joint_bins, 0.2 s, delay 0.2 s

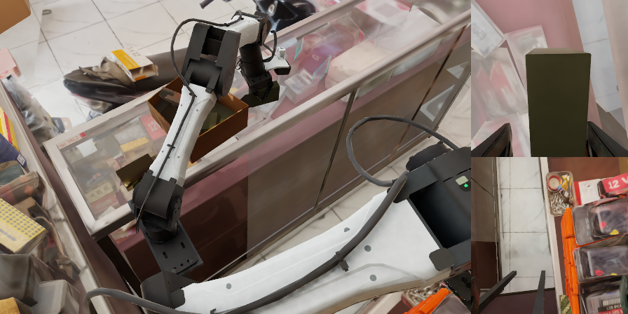R joints -12 77 98 -83 -5 -11, 276 -194 511, 48 -1 -88, 0 -100 1, 98. L joints 37 158 132 -59 11 48, 446 442 130, 19 -10 -98, -21 -98 6, 54. Camera -33 -198 957, 29 48 -83, 85 -52 0

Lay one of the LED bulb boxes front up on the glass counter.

128 128 128 128 128 128 255 131 111 113 128 129 132 139
